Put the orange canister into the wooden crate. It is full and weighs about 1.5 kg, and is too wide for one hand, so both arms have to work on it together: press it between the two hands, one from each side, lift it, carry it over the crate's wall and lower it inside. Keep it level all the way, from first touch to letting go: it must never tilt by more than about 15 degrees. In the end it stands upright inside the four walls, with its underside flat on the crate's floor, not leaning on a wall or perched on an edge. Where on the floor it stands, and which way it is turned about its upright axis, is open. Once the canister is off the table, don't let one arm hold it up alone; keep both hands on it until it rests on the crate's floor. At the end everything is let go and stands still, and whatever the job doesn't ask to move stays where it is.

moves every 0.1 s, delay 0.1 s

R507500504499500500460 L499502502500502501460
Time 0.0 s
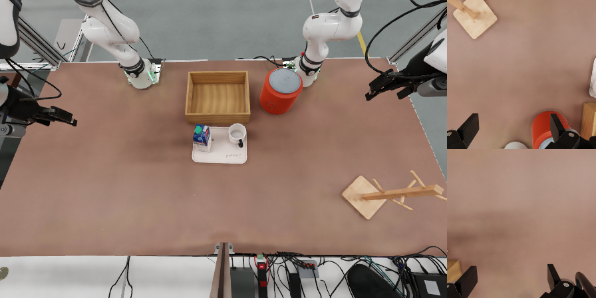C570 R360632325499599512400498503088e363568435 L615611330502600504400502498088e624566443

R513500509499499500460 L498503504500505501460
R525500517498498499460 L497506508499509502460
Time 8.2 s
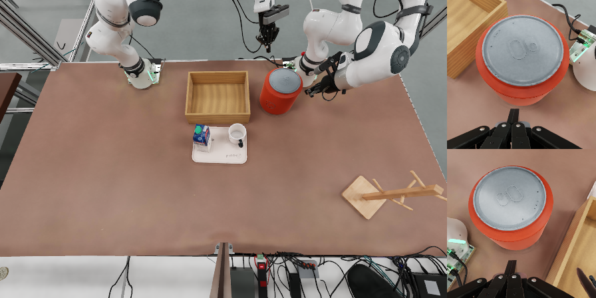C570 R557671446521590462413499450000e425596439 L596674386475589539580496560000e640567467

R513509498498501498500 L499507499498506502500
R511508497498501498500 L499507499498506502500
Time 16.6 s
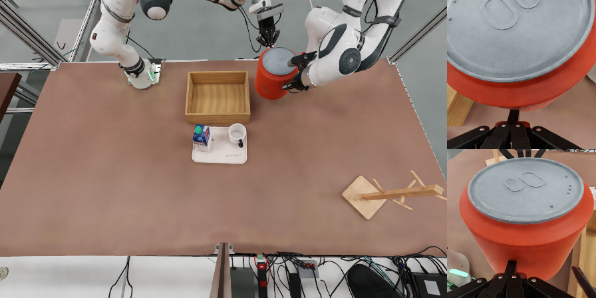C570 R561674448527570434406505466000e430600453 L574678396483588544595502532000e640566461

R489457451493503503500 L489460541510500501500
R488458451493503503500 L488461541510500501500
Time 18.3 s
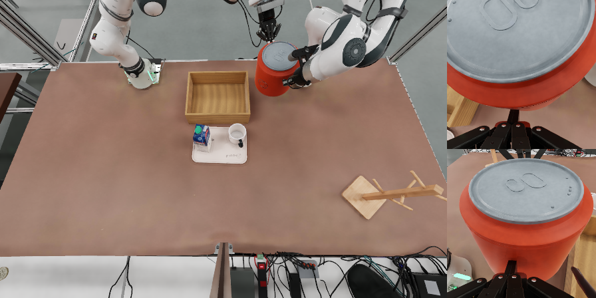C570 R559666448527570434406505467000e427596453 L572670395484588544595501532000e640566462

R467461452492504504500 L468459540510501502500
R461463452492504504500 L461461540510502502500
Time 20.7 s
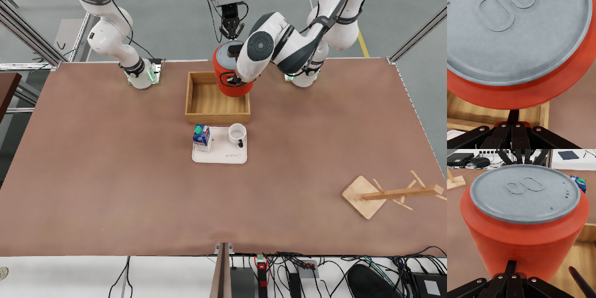C570 R510661445512565425401501484000e394571459 L514664391495591542599500512000e605569439

R443478453491509500500 L447474543513503501500
R441480453491509500500 L446476543514503501500
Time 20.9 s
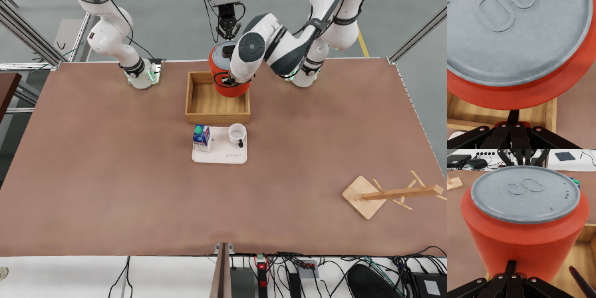C570 R504661444511564424401501486000e390569461 L507664390495591542599501510000e600571436

R444485453491509500500 L449480545514503500500
R447488453491508500500 L453484545514502500500
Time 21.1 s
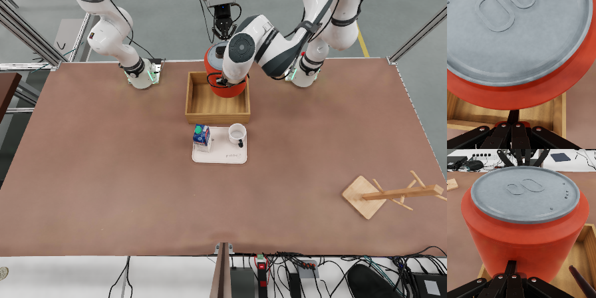C570 R500662444510564423401501487000e387569462 L502665390496591542600501509000e597573434

R452494453491508501500 L460489546514502500500
R457498453492507501500 L465492547514501500500
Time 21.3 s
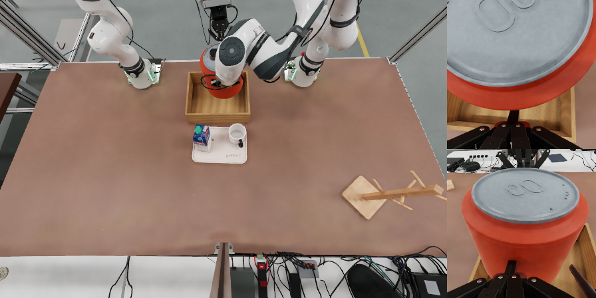C570 R496664444510563423401501488000e384568464 L497667390497591542600500508000e592576432

R463504454492507501500 L472497547514501501500
R469508454492507501500 L477501547514500501500
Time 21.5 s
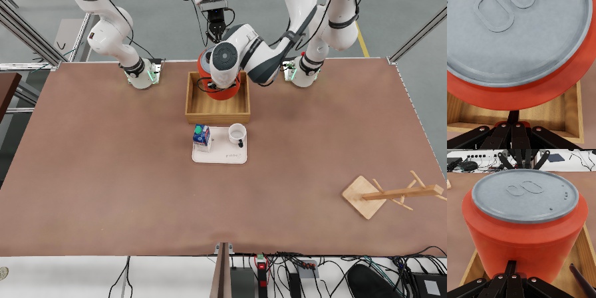C570 R493667444509563423401501489000e383568464 L494671389498590543600499507000e589578431

R474513454491506501500 L480506547513500502500
R480517454491506501500 L482510548513500502500
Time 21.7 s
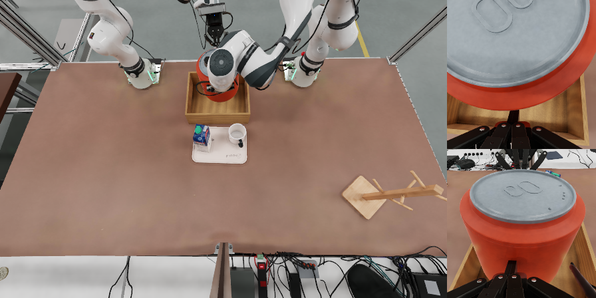C570 R490671443508563423401501490000e383568464 L493675389499590543600498507000e587580429

R485520455491505501500 L484511548513500503500
R489522456492505501500 L485512549513500504500
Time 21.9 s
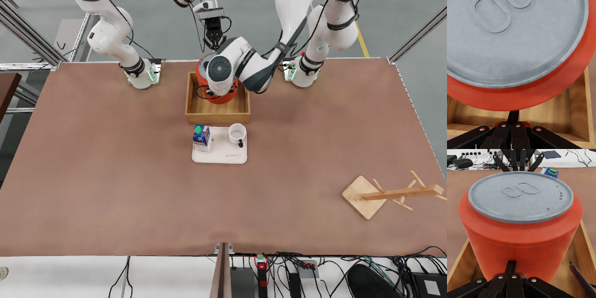C570 R489676443508562422400501491000e385568463 L493680389500590543600497507000e585581428

R490518456492504501500 L486508550513500504500
R491514456492504501500 L487504550513500504500e503499499
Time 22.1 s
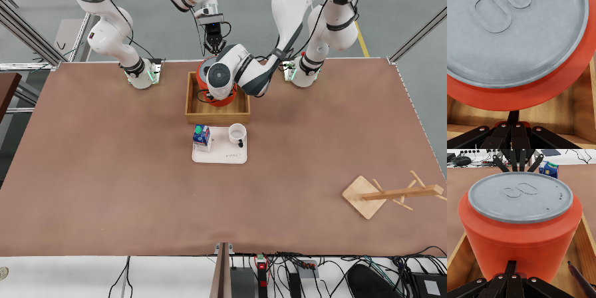C570 R488682443508562422400501491000e389569462 L492687389500590543600497507000e583583427

R490508456492504501500 L486498550513500504500e504497500
R490502456491504501500 L486493550513500504500
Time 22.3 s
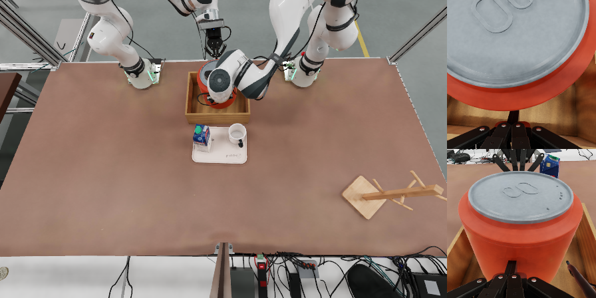C570 R489687443508563423400501491000e393571460 L492692389500590544600497508000e582584427

R490497455491504500500 L488489549512501503500
R490494454490504500500 L489487549512501503500
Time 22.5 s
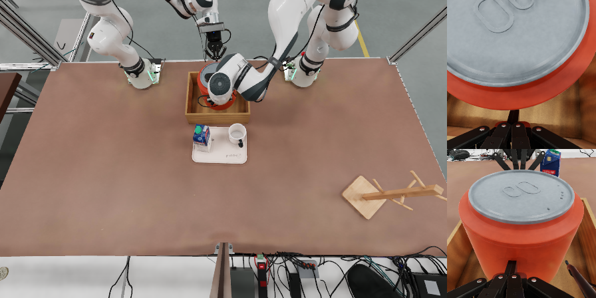C570 R489691443508563423400501491000e395572459 L492695389499590544600497508000e582585425

R490493454490504500500 L489487549512501503500
R490493454490504501500 L489488549512501503500
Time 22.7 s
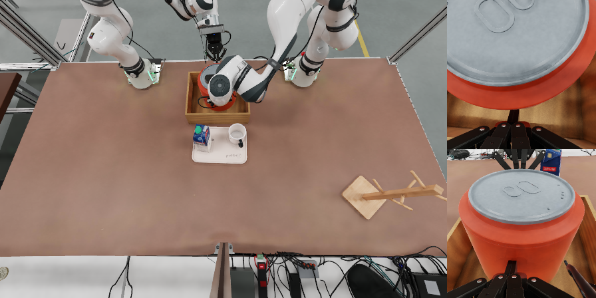C570 R489693443508563423400501490000e397572458 L492697389499590544600497508000e581585425

R490492454491505501500 L489488549512501503500
R490491454491505501500 L488488549512501503500
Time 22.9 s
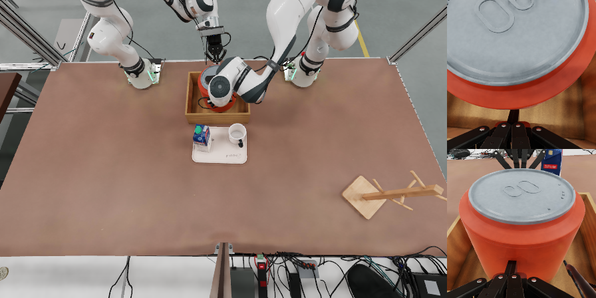C570 R489695443508563423400501490000e399573457 L492698389499590544600497508000e581586425

R490490456491505501500 L489487546512500503500
R489490458492505501500 L490487544512500503500
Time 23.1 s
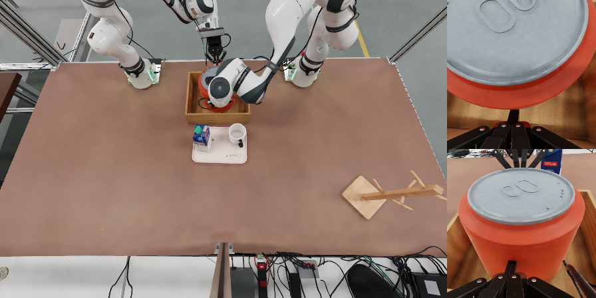C570 R489697444508563423400501490000e400574457 L492700389499590543600497508000e580586425

R490489459492505501500 L490487542511500503500
R490487459492504501500 L490487542511500503500
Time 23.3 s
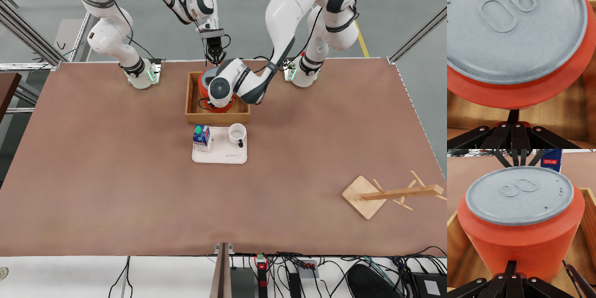C570 R489698444508563423400501490000e401574456 L492700389499590544600497507000e580586425

R490488461493504501500 L491489540511500503500
R489490462493504502500 L491491539510500503500
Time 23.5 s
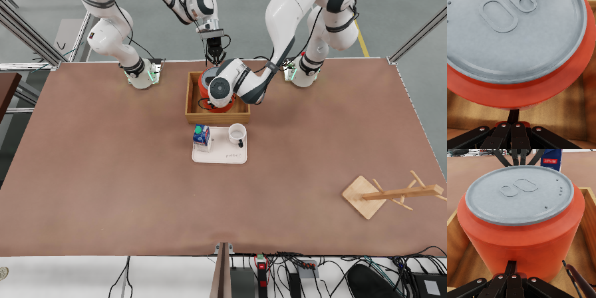C570 R489698444508563423400501490000e401574456 L492700389499590544600497507000e580586425

R489493464494504502500 L492493537510500503500
R489494465494504502500 L492493536510500502500
R489494465494504502500 L492493536510500502500
R489494465494504502500 L492493536510500502500
R489494465494504502500 L492493536510500502500
R489494465494504502500 L492493536510500502500
R489494465494504502500 L492493536510500502500
R489494465494504502500 L492493536510500502500
R489494465494504502500 L492493536510500502500
R489494465494504502500 L492493536510500502500
R491495473495503502500 L494495528508500502500
R494496481497502501500 L496496520505500501500
R496498488498501501500 L497497512503500501500
R499499496499500500500 L499499503501500500500
R498498504 L500498496
R498497511 L500496488
R495487516500501501540 L500485482500500500540
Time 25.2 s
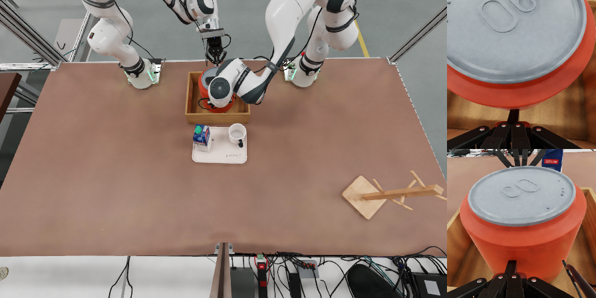C570 R490698444509563423401502490000e401574456 L492700389499590543600497507000e580586425

R491478518500501501540 L499474479500500500540
R488460515500502502540 L499456481501500500540
